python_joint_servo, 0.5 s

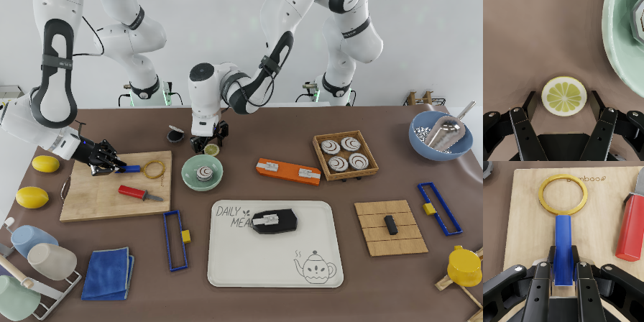R joints 11 5 -31 -135 46 115 -140, 451 -416 44, -2 65 -76, 100 3 1, 20. L joints -61 25 0 -106 1 131 -93, 355 -123 6, 0 0 -100, 58 -82 0, 73. Camera 1044 -44 891, -58 3 -81, 3 100 1
right.servo_j([0.197, 0.089, -0.546, -2.364, 0.807, 2.005, -2.446])
right.gripper.move(0.020)
left.servo_j([-1.064, 0.438, 0.000, -1.846, 0.023, 2.293, -1.626])
left.gripper.move(0.073)

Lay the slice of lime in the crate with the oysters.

right.servo_j([0.197, 0.085, -0.546, -2.368, 0.805, 2.006, -2.446])
right.gripper.move(0.037)
left.servo_j([-1.061, 0.433, -0.002, -1.846, 0.018, 2.290, -1.621])
left.gripper.move(0.017)
